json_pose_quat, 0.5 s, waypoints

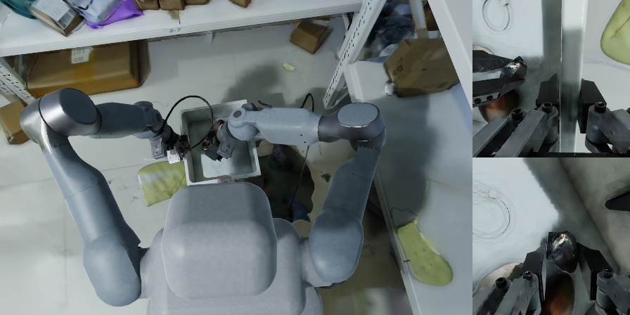R 453 62 237, 12 45 -89, 43 78 45, 29. L 440 128 253, 3 -33 -95, -9 94 -33, 12. Camera -40 -23 1554, 32 -1 -95, -7 -100 -1
{"right": {"position": [0.453, 0.062, 0.237], "rotation": [0.004, 0.228, 0.944, 0.238], "gripper": 0.029}, "left": {"position": [0.440, 0.128, 0.253], "rotation": [0.008, -0.046, 0.985, -0.166], "gripper": 0.012}}

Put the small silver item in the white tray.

{"right": {"rotation": [0.007, 0.227, 0.944, 0.238], "gripper": 0.048}, "left": {"rotation": [0.008, -0.047, 0.985, -0.166], "gripper": 0.000}}
